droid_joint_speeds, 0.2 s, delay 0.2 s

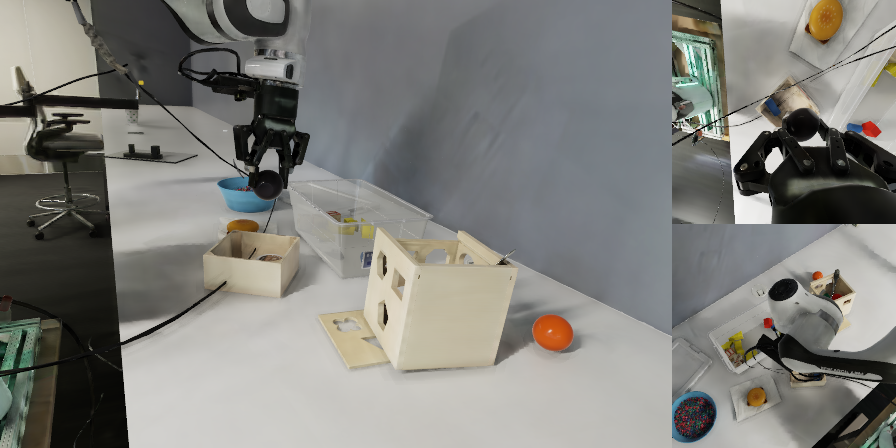R joints 26 -6 -9 -126 -4 113 98, 462 126 166, -11 -9 -99, 97 20 -13, 56. Camera 208 -636 356, 44 85 -31, 90 -44 5

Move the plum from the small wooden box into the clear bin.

[-0.01, 0.30, 0.02, 0.40, -0.05, -0.05, -0.42, 0.82]
